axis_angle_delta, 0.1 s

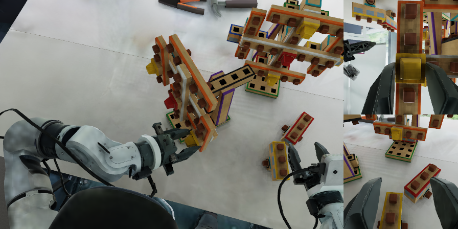R 299 -284 144, 92 26 -31, 27 -96 0, 55. L 242 -38 191, 55 -68 -49, 78 63 0, 31. Camera 90 -33 687, 37 9 -92, 24 -97 0

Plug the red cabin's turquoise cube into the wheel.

right position: 1.5 -0.2 -1.4; rotation: 0.06 0.38 -0.93 10.8; gripper: 5.6
left gripper: 0.0
